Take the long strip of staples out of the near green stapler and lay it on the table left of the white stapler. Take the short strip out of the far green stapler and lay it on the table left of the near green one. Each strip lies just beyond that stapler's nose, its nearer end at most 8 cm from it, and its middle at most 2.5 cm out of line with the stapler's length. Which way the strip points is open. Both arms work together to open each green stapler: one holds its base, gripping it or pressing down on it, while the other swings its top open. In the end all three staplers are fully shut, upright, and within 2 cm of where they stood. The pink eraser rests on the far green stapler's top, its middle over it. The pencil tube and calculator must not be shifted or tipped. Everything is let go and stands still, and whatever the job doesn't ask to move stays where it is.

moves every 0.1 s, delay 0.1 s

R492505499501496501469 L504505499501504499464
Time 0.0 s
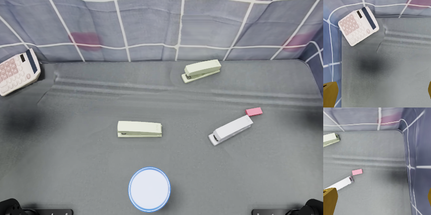C565 R589564310501588548600500499093 L411568310501589546600497503093

R484509498501492501469 L509510498502508498464
R464519496503483502482 L520522496505517496481
R445521495507474503500 L532526495509526494500
R430523493511467505500 L540528495513533492500
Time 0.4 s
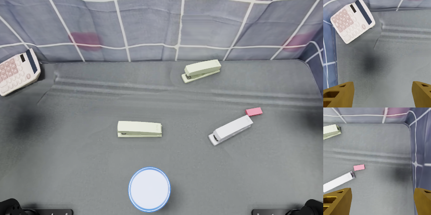C565 R584571308496590543600501506062 L413575308506590543600495496058

R426523495513464507500 L544527499516537491500
R425523499513464508500 L547528502517540491500
R424524501513463509500 L548529502518541490500
R423524502513463509500 L549528502518541490500
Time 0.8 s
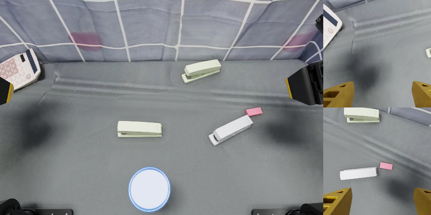C565 R562584304476588541591506541062 L424589305528586542593487465058

R423523501514463510500 L548527501519541489500
R422521500514463511500 L549526500519541488500
R421521500514463512500 L548527499519541488500
R420523501513463512500 L549529498518541487500
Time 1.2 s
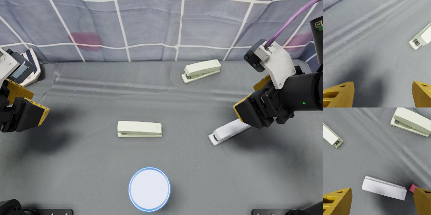C565 R541597301457584532570508571062 L436603303550579535572484432058

R419526500512462512500 L548531497517541487500
R418525499512462513500 L547532496516540486500
R418524497512462513500 L547531496516540486500
R424520496511464513500 L543527496515537486500
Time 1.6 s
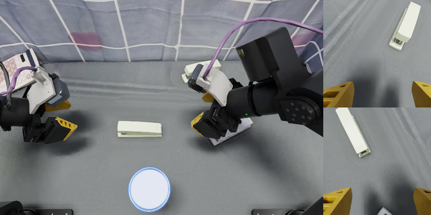C565 R519611300443580517539508592062 L449617301568571518539485409058

R430517495510466513500 L540524495515533486500
R445505498509474513500 L530515496513525488500
R455493502509480513500 L523508496510519489500
R468482504509487512500 L515499497506511491500
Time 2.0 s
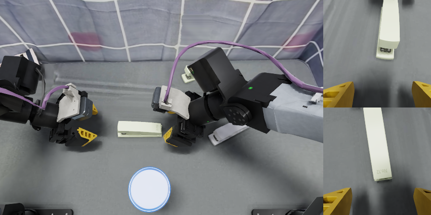C565 R503623297437578501512508599062 L459627300576564503509493401058

R476480504507490510500 L511496496503507492500
R482483502505493508500 L509493495501504493500
R485486501503494507500 L508494494500503494500
R486487501502495506500 L507494493498503494500
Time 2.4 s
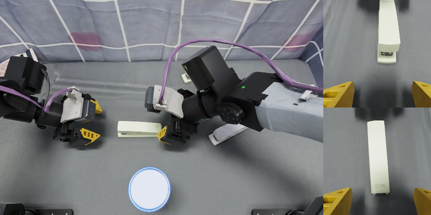C565 R499622298434575501506503600062 L461628301578563502503499400058

R487488500502495506500 L507494493498503494500
R489489501502496505500 L506495493498502495500
R493493500501497503500 L504497493497501497500
R496497500 L502499494497501498500
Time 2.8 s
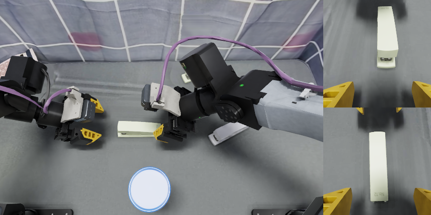C565 R496619299430572500502502600062 L462626301580559501501500400058

L500500495497500499500
L499501496
L499502497
L499502498
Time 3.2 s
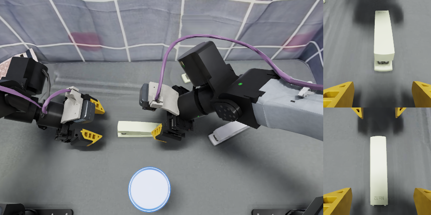C565 R496619299430571499501502600062 L463626300581558499500499400058

L499502499
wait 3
R498503499 L502504501
R494505499 L505507500
R487510498 L511513501
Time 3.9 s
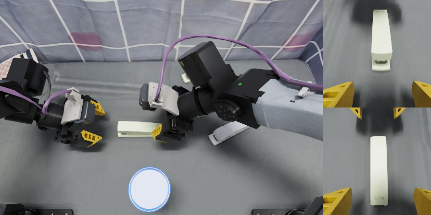C565 R495619298430571499500502600062 L463627299581558498500496400058

R481513499501500500500 L517516504
R480514502 L518516508504500501500
R482514505 L517515512505499501500
R486511507502503501500 L514513515506498501500
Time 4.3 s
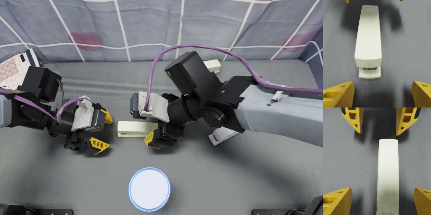C565 R490625296431572495496503600062 L469633295581558493498492400058

R488510508502504501500 L512512515506497501500
R490509508502504501500 L510510514506497501500
R491508508502504501500 L510509515507497501500
R493507507502504500500 L508507514507497501500
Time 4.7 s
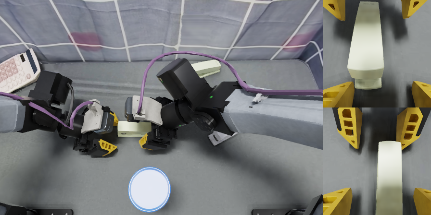C565 R487628296430571495496503600062 L471636296582558494498492400058

R494506507501504500500 L507508512505498502500
R495505506501503500500 L505509510504498502500
R496504506501503500500 L504509509503498503500
R498502506501503500500 L501509508503497504500
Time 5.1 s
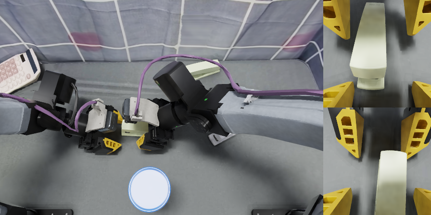C565 R485630296430571496496503600062 L474636297583556495498494400058

R498501505501503500500 L500506507503498504500
R499500505501504500500 L500503508504498503500
R499500505501504500500 L500503508504498503500
R500501505501503500500 L500503508504498503500
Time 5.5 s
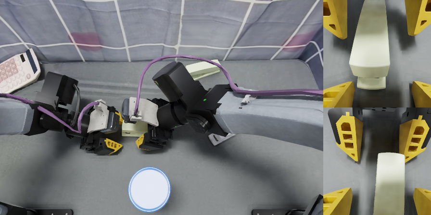C565 R485630297430571496497502600062 L474638297582557495498494400058

R500501504 L499503507503498502500
R501502502 L499503506502498502500
R501502501 L498502504
R501502500 L498502502
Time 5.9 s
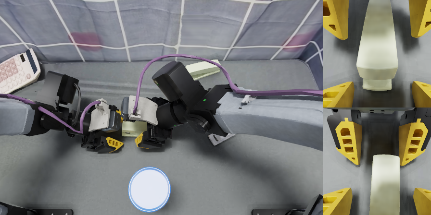C565 R484630298429571498499501600062 L474638299582558498500496400058

R502502500 L499502500
R502502499 L499502500
R501502499 L499502499
R501502499 L499501499
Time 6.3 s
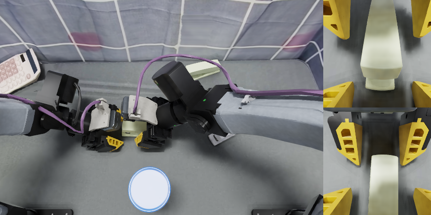C565 R484630298430571499499501600062 L474638299581558499500497400058

R501502499 L499501499
L499501499
L499501499
L499501499
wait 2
R501500499500500500464 L499501500500500500468
R501500499500500500464 L499501500500500500468
R501501499500500500480 L500500498499501500483
L500501497499501500495
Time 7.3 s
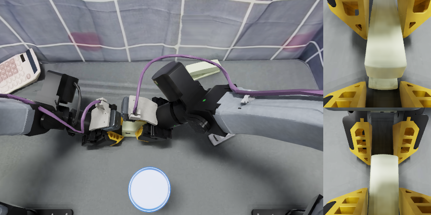C565 R484630298430571498499501600028 L474638300581558499501498400031

L500501497499501500495
L500501497499501500495
L500501497499501500505
L500501498
L500501498
L500501498
L500501498
L500501497
L500501497
L500500498
R502498500 L500501498
R503496500500500501500 L500501498
R507491500500500504500 L500500498
R511485500500500507500 L500501498
R516480498499499510500 L500501497
R522476498499499512500 L500501498
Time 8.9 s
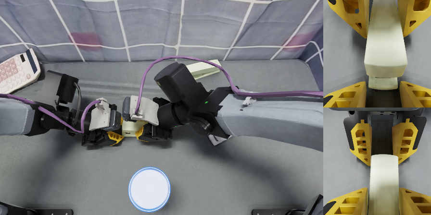C565 R485630298427568499499500600028 L474638300581558499501498400031

R528476498498499512500 L500501498
R531478499498500512500 L499501498
R533486499498500512500 L498501499
R534492499498500511500 L498501499
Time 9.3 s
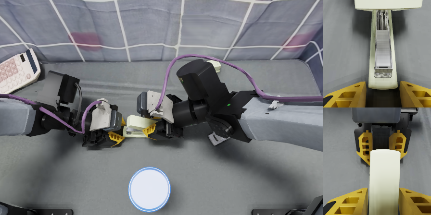C565 R490623298418557499498500600028 L475638299581558498500497400031

R532497499498500510500 L498501499
R530502499498500508500 L498501499
R523505500498501505500 L498501499
R519506500498501502500
